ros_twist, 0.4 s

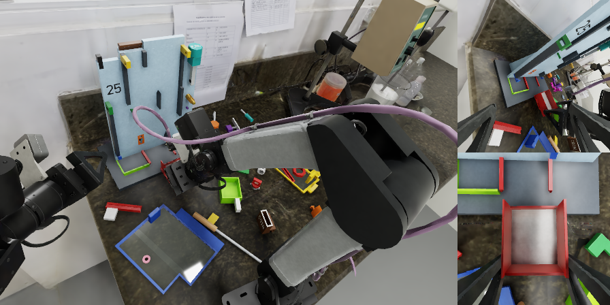R 319 -156 52, 46 6 -89, 21 -98 3, 68. L 327 53 151, 73 -59 -34, -21 -67 72, 90. Camera -34 6 597, 54 -41 -74, -41 -89 20

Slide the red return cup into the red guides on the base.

right_twist: {linear: {x: 0.001, y: 0.000, z: -0.028}, angular: {x: -0.02, y: 0.07, z: -0.01}}
right_gripper: {position: 0.027}
left_twist: {linear: {x: 0.000, y: 0.000, z: 0.000}, angular: {x: 0.00, y: 0.00, z: 0.00}}
left_gripper: {position: 0.090}
